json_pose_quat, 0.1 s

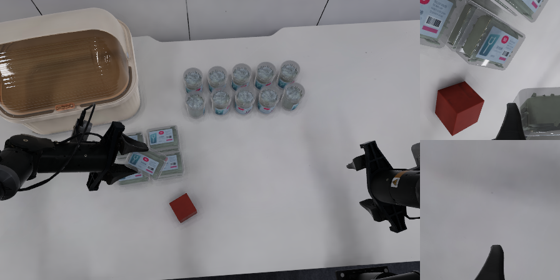R 204 -289 189, 28 7 -96, -93 -24 -29, 72. L 310 170 155, 12 -73 -67, 56 -51 65, 56. Camera 85 28 845, 34 -3 -94, -9 -100 0
{"right": {"position": [0.204, -0.289, 0.189], "rotation": [0.115, -0.782, 0.605, -0.092], "gripper": 0.072}, "left": {"position": [0.310, 0.170, 0.155], "rotation": [0.399, 0.866, 0.294, -0.064], "gripper": 0.056}}

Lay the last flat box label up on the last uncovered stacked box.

{"left": {"position": [0.307, 0.184, 0.143], "rotation": [0.387, 0.832, 0.379, -0.118], "gripper": 0.050}}
